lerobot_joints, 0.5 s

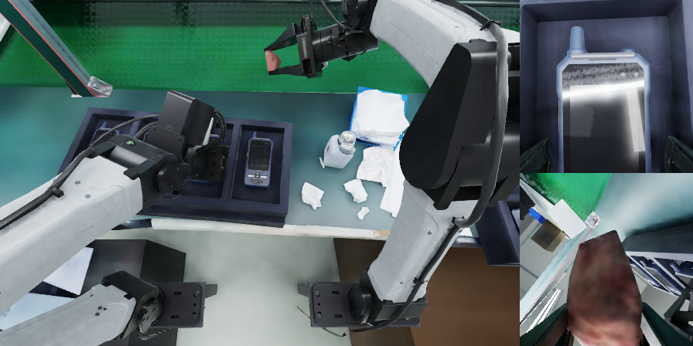R joints 4 121 103 -49 -62 72, 458 -35 181, 13 89 -44, -76 -19 -62, 42. L joints -25 73 41 -29 -9 -15, 284 111 78, 50 -5 -86, -12 -99 -1, 72. Camera 47 -3 546, 40 -1 -92, 0 -100 1
{"right_j1.pos": 3.6, "right_j2.pos": 121.1, "right_j3.pos": 103.3, "right_j4.pos": -49.5, "right_j5.pos": -61.5, "right_j6.pos": 72.3, "right_grip.pos": 43, "left_j1.pos": -24.6, "left_j2.pos": 73.3, "left_j3.pos": 41.2, "left_j4.pos": -28.9, "left_j5.pos": -9.1, "left_j6.pos": -15.3, "left_grip.pos": 73}

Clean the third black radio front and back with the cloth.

{"right_j1.pos": 3.6, "right_j2.pos": 121.1, "right_j3.pos": 103.3, "right_j4.pos": -49.5, "right_j5.pos": -61.5, "right_j6.pos": 72.3, "right_grip.pos": 0, "left_j1.pos": -24.4, "left_j2.pos": 73.9, "left_j3.pos": 41.1, "left_j4.pos": -28.9, "left_j5.pos": -8.4, "left_j6.pos": -14.9, "left_grip.pos": 69}
